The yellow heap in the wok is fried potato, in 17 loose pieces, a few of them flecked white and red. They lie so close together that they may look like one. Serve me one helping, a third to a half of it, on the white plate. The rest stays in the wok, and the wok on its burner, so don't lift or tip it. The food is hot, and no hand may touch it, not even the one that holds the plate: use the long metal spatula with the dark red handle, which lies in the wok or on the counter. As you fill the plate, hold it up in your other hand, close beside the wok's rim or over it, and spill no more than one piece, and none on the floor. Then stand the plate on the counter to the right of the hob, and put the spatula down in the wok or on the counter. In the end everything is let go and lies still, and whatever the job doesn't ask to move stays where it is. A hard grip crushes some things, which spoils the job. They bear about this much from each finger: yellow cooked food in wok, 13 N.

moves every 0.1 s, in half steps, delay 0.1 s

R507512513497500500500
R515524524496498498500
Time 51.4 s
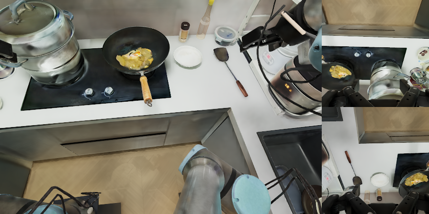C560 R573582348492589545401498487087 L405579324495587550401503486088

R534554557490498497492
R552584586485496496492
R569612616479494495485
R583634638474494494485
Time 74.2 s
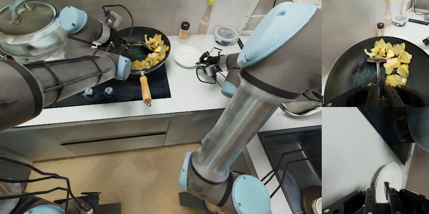C560 R564669415457570557457429555023 L470636411541573554573509432010

R528522524497508502500
R514512512
R506508505
R502504503
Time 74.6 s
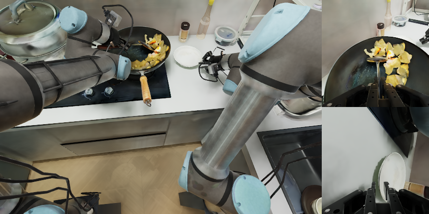C560 R568673419458571557460429558022 L470636411541573554573509432010

R501504502
hold
hold
hold
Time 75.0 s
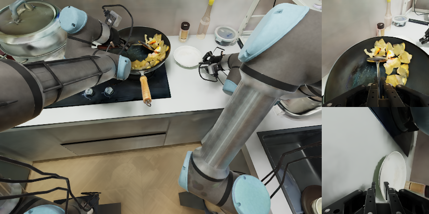C560 R569673420459571557460429559022 L470636411541573554573509432010

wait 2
R495508506
R489516513
R482532526
R473544537
R471550541
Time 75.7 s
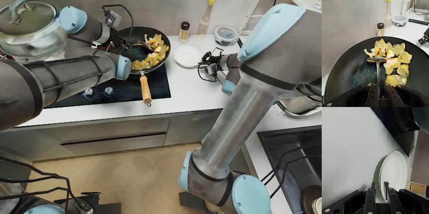C560 R568675421459571557460429559022 L470636411541573554573509432010

R469552542
R476542535
R480532527
R486520518500500500478
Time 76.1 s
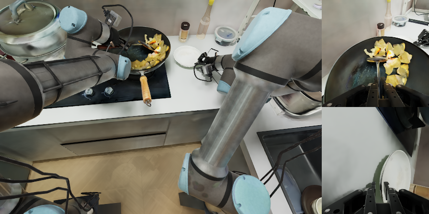C560 R564681426459571557460429559022 L470636411541573554573509432010

R491512511500500500478
R495506506500500500478
R496504505
R497502502500500500488
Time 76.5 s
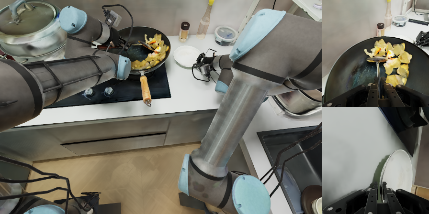C560 R563682427459571558460429558009 L470636411541573554573509432010

R497506500500500500494
R499506498500500500494
R499504498498500501494
R499504496
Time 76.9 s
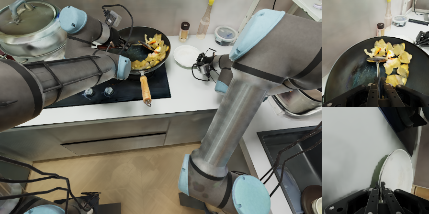C560 R563682428459570558460429558006 L470636411541573554573509432010

R499504496
R499504496
R499504496
R500504497
R499494498497498500494
R498482501
R492454516498486497494
R485428531499476496494
R467406566500454493494
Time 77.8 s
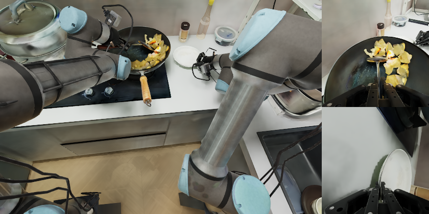C560 R563681428458571556459430558006 L470636411541573554573509432010

R449396594499436491494
R432398621499418488494
R418402639498408487494
R406418632497414490494
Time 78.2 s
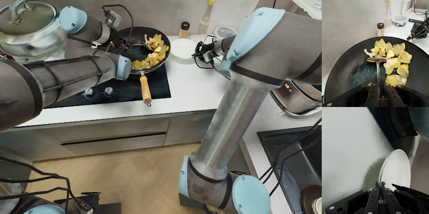C560 R558671439449574544444432548006 L470636411541573554573509432010

R396432620497424492494
R394452589499446496494
R397468565500466497494
R415480542499482498494
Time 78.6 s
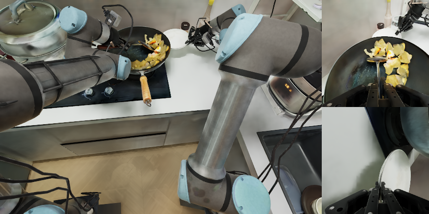C560 R546663453441576525429435528006 L470636411541573554573509432010

R433488527500490500494
R456492514
R473496507
R485496503
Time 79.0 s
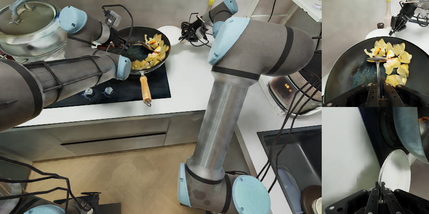C560 R537661457440577522427436524006 L470636411541573554573509432010

R491496501
R496496501
R496496501
hold
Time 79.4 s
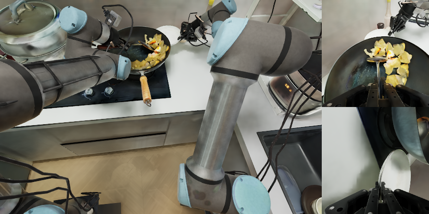C560 R536661458439577521427436523006 L470636411541573554573509432010

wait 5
R501500502 L503500500500498497492
R500498503 L504498502
R497498507497502500494 L516492508504494485492
R494496509 L527486513504490475492
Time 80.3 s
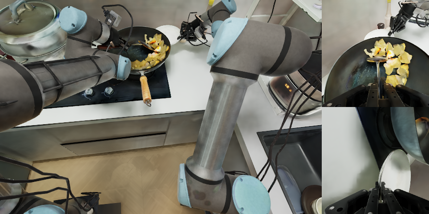C560 R536661458439576522427435523006 L470636411541573555574509433010

R494498509 L531476522507492468492
R494500509 L533468528510496466492
R497502507 L528454532510498470492
R498502504 L524440537512500476492
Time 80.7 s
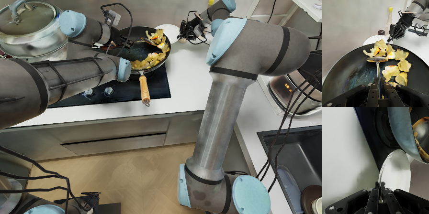C560 R535660459439577521427436524006 L473634413547566558576502435010

L525428538507500485492
L527420540503498493492
L513426528497502502492
L498434514490506510492
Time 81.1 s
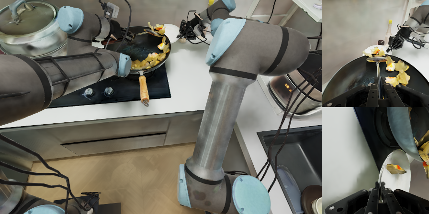C560 R535660459439577521427436525006 L476626418552561560577498436010

L462436488480516524492
L428438466471524536492
L402438450462532547492
L388438438458536555492
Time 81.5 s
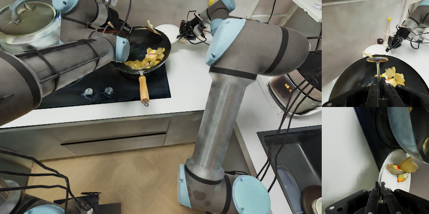C560 R535660459439577521427436525006 L473619418549569553573500432010

L387442433455540557492
L392446433455540557492
L407456436459538552492
L420464444462534547492
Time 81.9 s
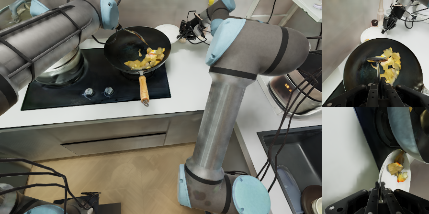C560 R535660459440577521427436525006 L460613411537587532562502421010

L443474459473524534492
L464486474482516523492
L479492485489510513492
L490496493495506506492
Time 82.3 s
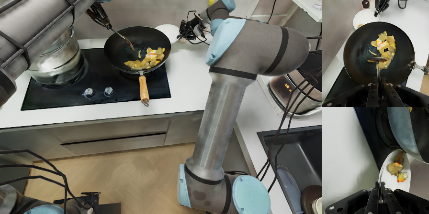C560 R535660459440577521427436525006 L453609405525595517552501415010

L498498497
hold
hold
hold
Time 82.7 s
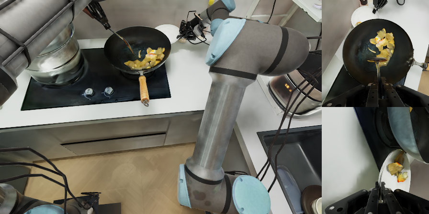C560 R535660459439577521427436525006 L452609405524596515550501414010

hold
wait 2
R510498490498502501494 L497514512507512493492
R519498481498506501494 L493528525515526487492
R534496468497510502494 L490552547527548476492
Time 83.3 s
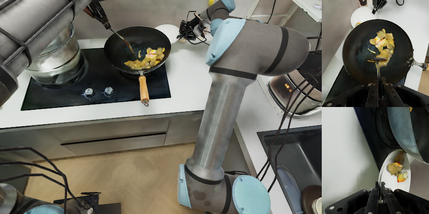C560 R535660459439577521427436525006 L452609405525596515549501413010

R547492459498514504494 L484572566535566467492
R550492449497518502494 L487586581540574463492
R549492442498518501494 L489594590543576464492
R546492434498520501494 L492606580536560474492
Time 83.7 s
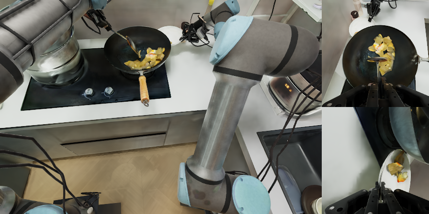C560 R540660454440576523430435529006 L451616412540590519527508404010

R546494430500520500494 L494616566528540484492
R541494423500520500494 L498604551519524491492
R538496420500520500494 L499592536512512496492
R532496425500518500494 L505570521502506496492
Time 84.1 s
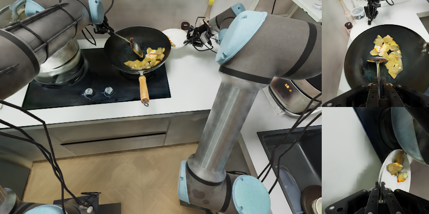C560 R545659446441576528432435535006 L451629421552583521509519402010

R528496430499516498494 L511548509496502495492
R520496449499512498494 L523532498491498491492
R514498468499508498494 L533522491489494488492
R509498481 L549514472484474482492
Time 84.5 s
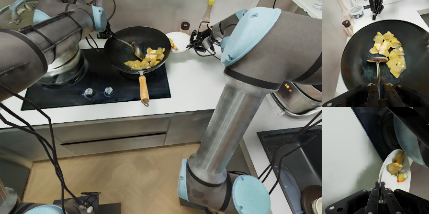C560 R548659438443576531435435540006 L452636423554582520507519402010

R506498491 L562510453480454475492
R504498495 L570508450476444470492
R503498498 L575500450475440466492
L566496465479452468492
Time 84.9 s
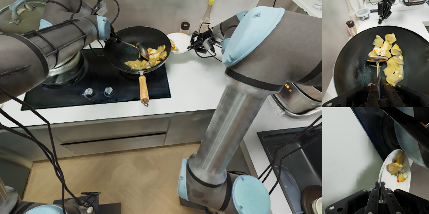C560 R549659436444577532435436541006 L459638419558579522524510403010

L556492479483466470492
L539492489490480480492
L524492495495488486492
L512496496497494492492
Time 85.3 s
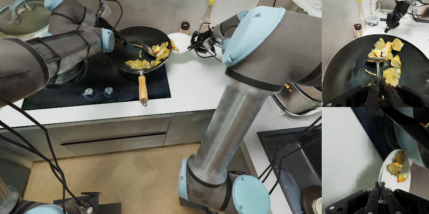C560 R549659436444577532435436541006 L466637416563573527540499408010

L506498498
L503500498
hold
hold
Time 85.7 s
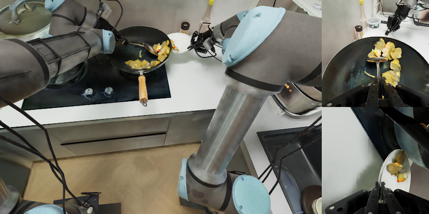C560 R549659436444577532435436541006 L467636416564572527542498409010

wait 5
L504498502
R502502499 L508496504500502497492
R503500498 L521486512505504489492
R506500498502500499494 L534476520510506483492
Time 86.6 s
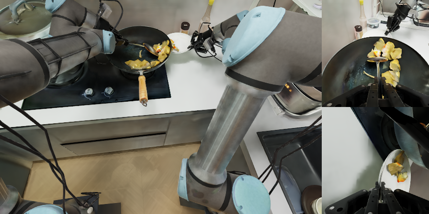C560 R549659436444577532435436541006 L468637416564572527541497409010

R508500497 L540462525515504477492
R508500497 L543454526516502474492
R505500496 L542440524515500477492
R505498496 L541430522514500478492
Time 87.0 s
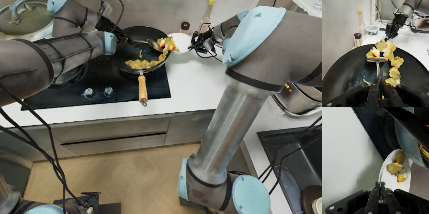C560 R550659436444577532435436541006 L472633418571565529540498408010

R503496498 L544420520507498490492
R503496498 L547416518504498499492
R503498500 L506428491497492510492
L461438464493486517492
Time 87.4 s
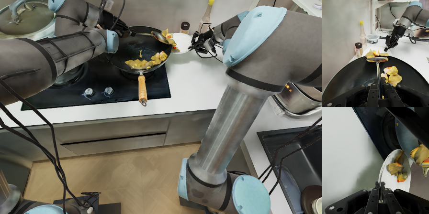C560 R550659436445577532435436540006 L477625420574560531540499408010

L413452435488480524492
L377462412484474529492
L364470408482474530492
L365474410484474529492
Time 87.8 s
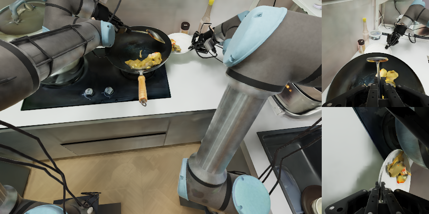C560 R550659436445577533435436540006 L470619414566567534546499411010

L399482432488480521492
L433488455493486515492
L461494474496492508492
L479496488498496504492
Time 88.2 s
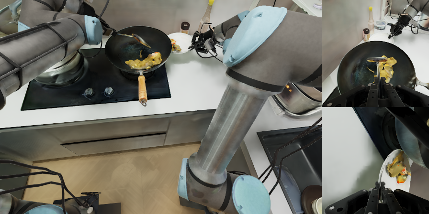C560 R550658436445577533435436540006 L457617405556575535554499416010

L488496494
L493496497
L494498499
L498498501
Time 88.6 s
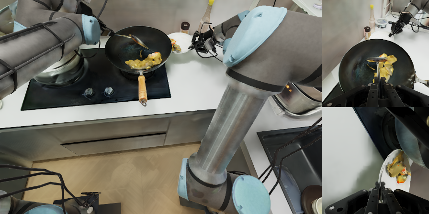C560 R550658436445577533435436540006 L455616404555576535555499417010

hold
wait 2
R507502500 L507508500502496499492
R517506500501500504494 L514514499503490498492
R539514499500502510494 L530536493507476493492
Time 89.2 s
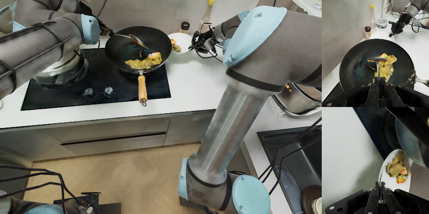C560 R550659436445577532435436540006 L455616404554576536556499417010

R559520499502502516494 L545554487510464490492
R570534491503514518494 L555572480512450486492
R576546482504526519494 L561584475515440484492
R563564467505548514494 L561590468516436481492
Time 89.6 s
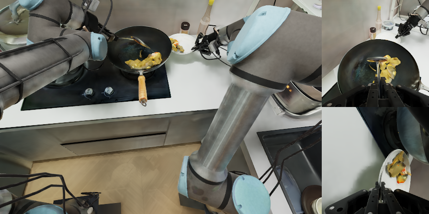C560 R556661436441573534439432541006 L459622403551573545566500425010

R548576453506566508494 L560592464518434480492
R529588452505570504494 L550586464518442480492
R516594451504568502494 L540580466517450483492
R509586461503550500494 L526570471514464485492
